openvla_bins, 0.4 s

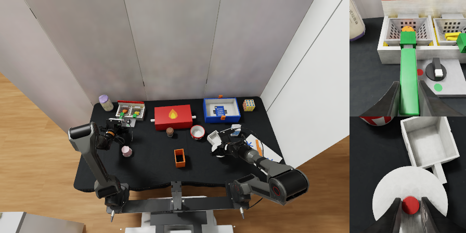R 250 178 1013, -12 20 97, 94 -31 17, 17. L -348 50 1156, 8 -41 91, 100 6 -6, 18. Camera 1042, -3 -55 -83

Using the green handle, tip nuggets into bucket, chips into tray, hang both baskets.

128 128 128 128 128 128 0 128 123 131 128 128 128 0
